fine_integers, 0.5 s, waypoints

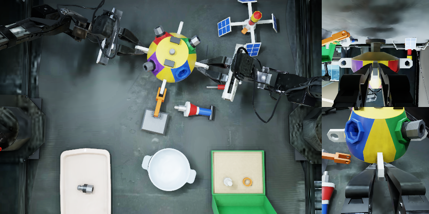R 175 -101 93, 27 92 -30, 96 -28 1, 8. L 223 70 92, -27 -91 -31, 96 -28 -2, 8. Camera -2 2 907, 8 1 -100, 0 -100 -1
17454,-10059,9313,-16647,-12529,-12305,804,22342,6981,9239,16742,12711,-12261,796

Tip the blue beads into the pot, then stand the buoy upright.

8812,-7586,14042,-15796,-14130,-14261,0,13335,9670,14396,17114,11171,-10223,0
